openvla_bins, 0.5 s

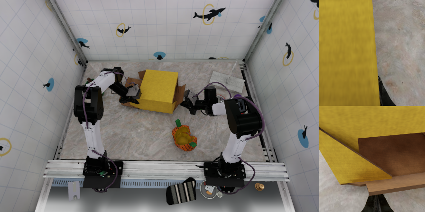R 129 -12 1021, -84 -6 55, 36 -80 47, 0. L -129 -22 1015, 65 53 55, -26 83 -49, 2. Camera 946, -3 -50 -87

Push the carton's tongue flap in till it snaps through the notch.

122 122 125 126 128 125 0 129 128 128 128 128 128 0
